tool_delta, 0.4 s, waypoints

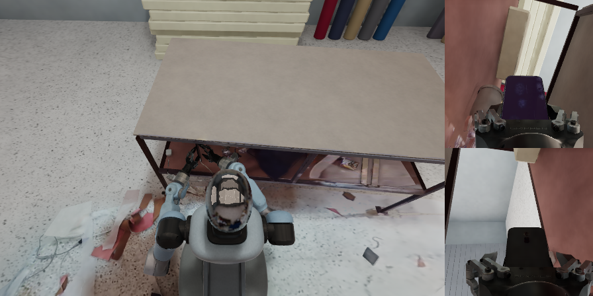R -122 1100 701, -74 24 63, 20 97 -14, 96. L -137 1105 692, 37 5 93, -21 -97 13, 75. Camera 1271, 1 84 54, 100 -1 0

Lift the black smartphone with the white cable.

R499502525500500500494 L500500500500500500459
